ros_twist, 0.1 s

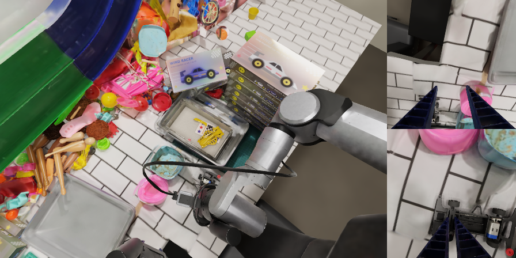R 291 29 25, 31 17 -94, 48 -88 0, 12. L 314 219 126, 0 2 -100, 94 33 1, 51. Camera 310 38 771, 22 -26 -94, -76 -66 1

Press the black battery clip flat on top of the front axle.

right_twist: {linear: {x: 0.004, y: 0.003, z: 0.000}, angular: {x: 0.00, y: 0.00, z: 0.00}}
right_gripper: {position: 0.000}
left_twist: {linear: {x: -0.003, y: -0.003, z: 0.000}, angular: {x: 0.00, y: 0.00, z: 0.00}}
left_gripper: {position: 0.052}
